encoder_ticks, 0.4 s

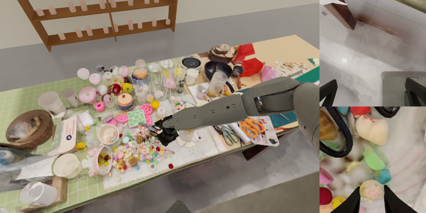R joints -38 -55 83 92 -120 -28 -49, 432 -285 14, 5 -1 -100, -13 -99 1, 30. L joints -27 50 -21 -108 65 30 -32, 327 330 21, 43 0 -90, 0 -100 0, 89. Torso joints -66. Base. Head -40 54. Camera 182 5 861, 44 -40 -80, -65 -76 2
1619,1417,2992,3098,678,1730,1486,30,1746,2615,1806,817,2783,2390,1684,89,-66,0,0,2048,1594,2658

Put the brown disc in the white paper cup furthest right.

1616,1433,2991,3093,673,1730,1474,26,1746,2615,1806,817,2783,2390,1684,89,-66,0,0,2048,1594,2658
